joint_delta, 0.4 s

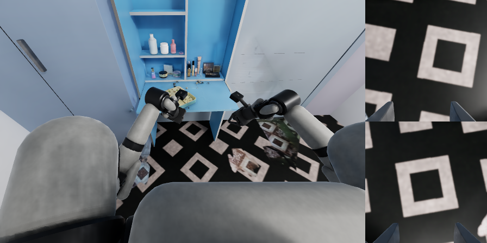R joints -5 50 -4 -135 32 73 -22, 510 -187 115, 45 35 -82, 62 -79 0, 34. L joints -8 19 -17 -130 20 89 -4, 527 75 115, 48 -30 -82, -53 -85 0, 34. Torso joints 520. Base. Camera 62 61 563, 70 0 -72, 0 -100 0

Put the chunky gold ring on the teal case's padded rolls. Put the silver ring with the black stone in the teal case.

R500500500500500500500501 L500500500500500500500501 B520503500
